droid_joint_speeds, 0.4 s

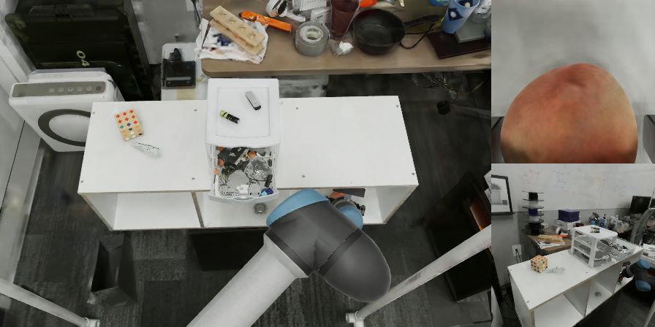R joints -227 -14 87 -192 -73 -28, 647 -395 -269, 54 -14 -83, -25 -97 0, 85. Camera 108 -77 1053, 46 -1 -89, -2 -100 0

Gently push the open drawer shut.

[-0.06, -0.21, 0.29, -0.07, 0.06, -0.09, 0.00]
